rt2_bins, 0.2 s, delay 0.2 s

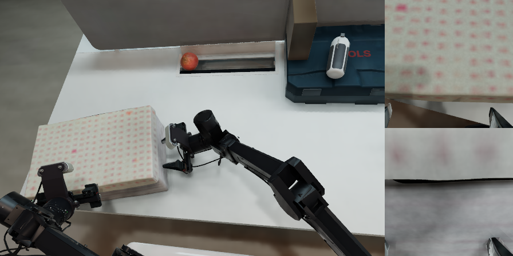R 337 279 62, -23 94 -25, 97 23 -4, 88. L 161 439 209, 64 16 -75, 24 -97 0, 84. Camera -4 -14 879, 46 22 -86, 12 -97 -19

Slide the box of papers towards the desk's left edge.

0 128 128 128 128 128 128 1 128 128 128 128 128 128 10
